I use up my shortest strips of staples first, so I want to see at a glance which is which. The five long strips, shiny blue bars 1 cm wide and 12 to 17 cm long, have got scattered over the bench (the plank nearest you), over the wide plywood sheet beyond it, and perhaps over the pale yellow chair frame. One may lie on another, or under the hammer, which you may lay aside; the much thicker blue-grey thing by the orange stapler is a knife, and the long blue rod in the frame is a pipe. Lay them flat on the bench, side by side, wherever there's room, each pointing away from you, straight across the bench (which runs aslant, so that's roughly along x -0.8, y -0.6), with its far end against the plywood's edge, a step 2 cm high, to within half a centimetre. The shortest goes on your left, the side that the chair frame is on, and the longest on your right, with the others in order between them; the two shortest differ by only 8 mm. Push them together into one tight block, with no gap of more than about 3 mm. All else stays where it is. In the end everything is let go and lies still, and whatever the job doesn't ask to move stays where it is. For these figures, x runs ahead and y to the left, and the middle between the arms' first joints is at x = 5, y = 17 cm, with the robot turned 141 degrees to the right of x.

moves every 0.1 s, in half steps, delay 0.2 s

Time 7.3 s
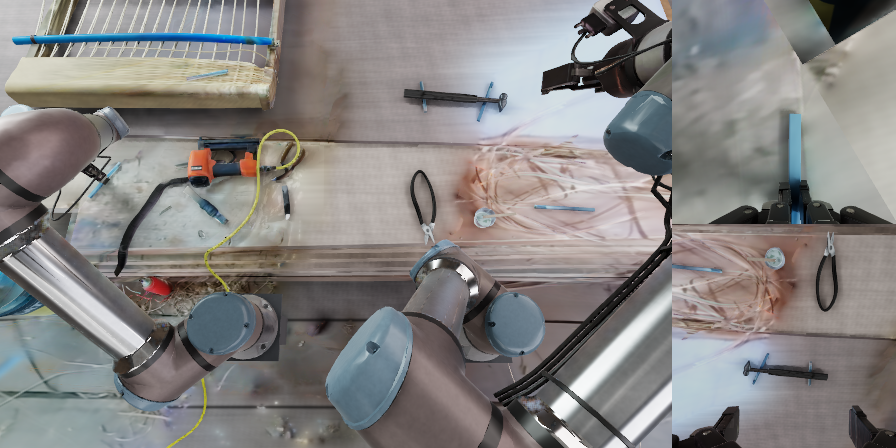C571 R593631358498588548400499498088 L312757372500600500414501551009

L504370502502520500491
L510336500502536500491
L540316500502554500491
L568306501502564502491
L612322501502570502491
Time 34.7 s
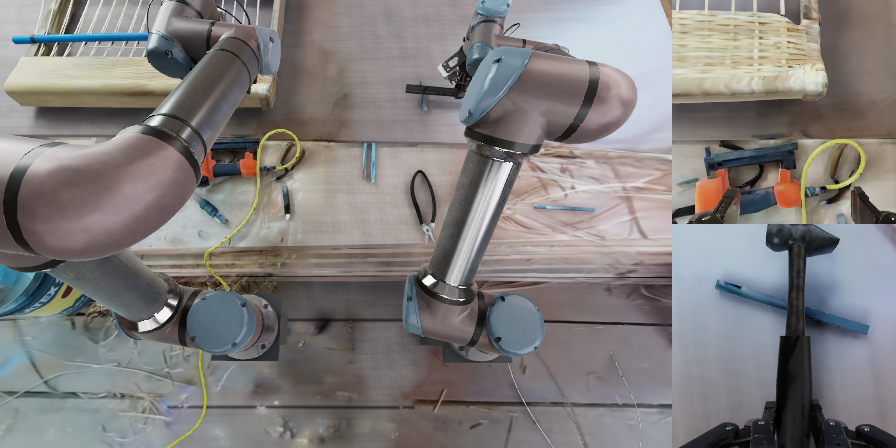C571 R592740443505600500488500401031 L427694404500600502600500496087

R542488626
R542496626
R540508618
R537516608
R532530592
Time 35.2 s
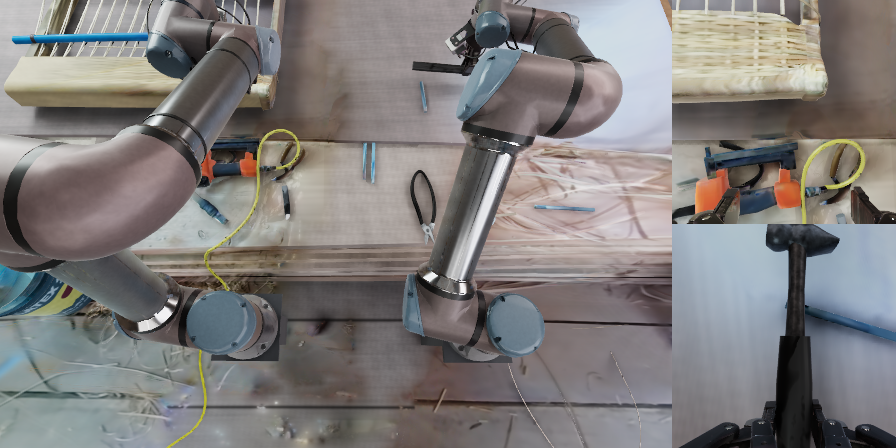C571 R598735461505600500488501401031 L427694404500600502600500496087

R526542575
R519552553
R512558537
R507554520
R504550510
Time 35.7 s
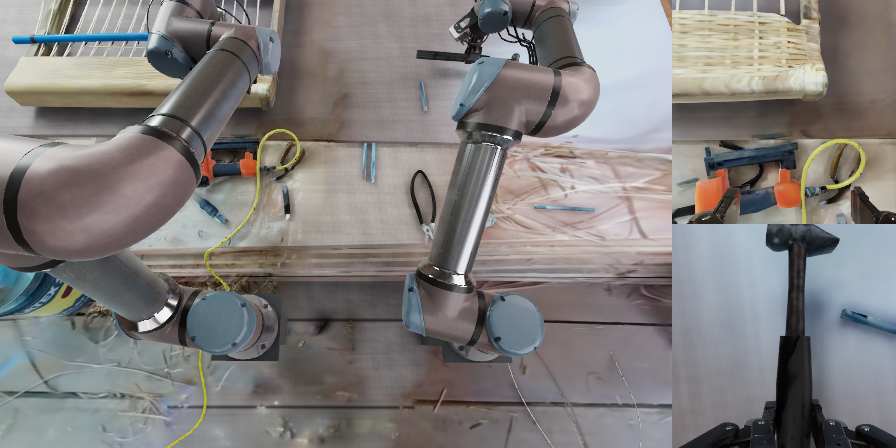C571 R602739474505600500488501401031 L427694404500600502600500496087

R502540506
R502532502
R502522502500500500522
R500516500500500500522
R500512500500500500522
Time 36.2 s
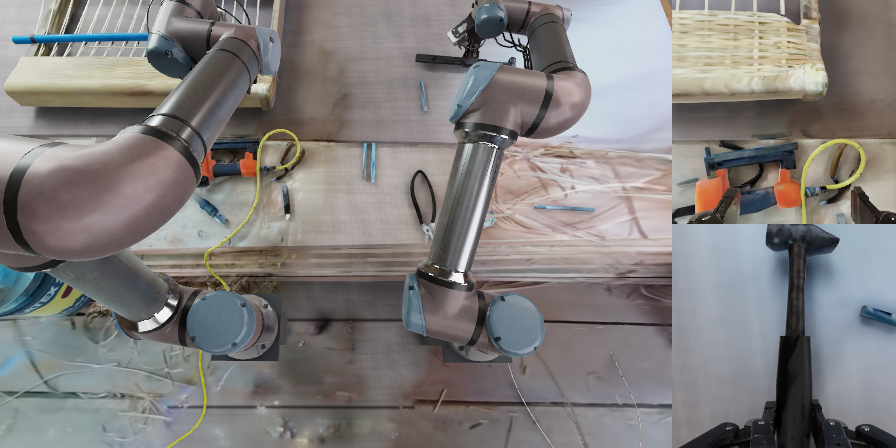C571 R603745476505600500488500401031 L427694404500600502600500496087

R500510500500500500522
R500508498500500500516
R500510498
R500508496
R500506498
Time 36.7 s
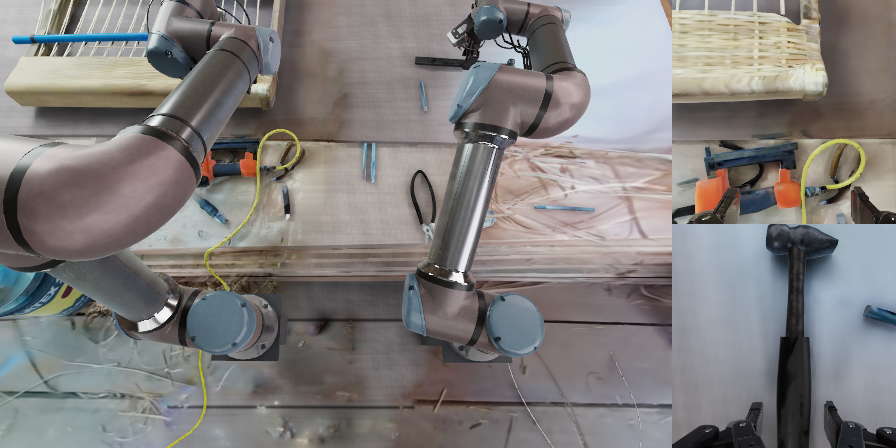C571 R603746476505600500488501401053 L427694404500600502600500496087

R500504498
hold
hold
hold
hold
